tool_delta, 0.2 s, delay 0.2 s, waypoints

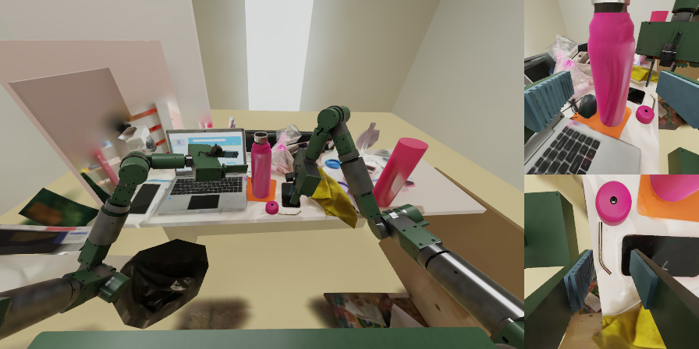R 113 438 451, -20 98 0, 3 0 100, 37. L -77 328 507, 87 26 42, 43 0 -90, 86. Base. Head 0 38. Camera 515, 0 60 80, 100 -1 0

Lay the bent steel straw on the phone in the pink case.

R504489521501499502490 L496498517500500500500 B500500500 E500500
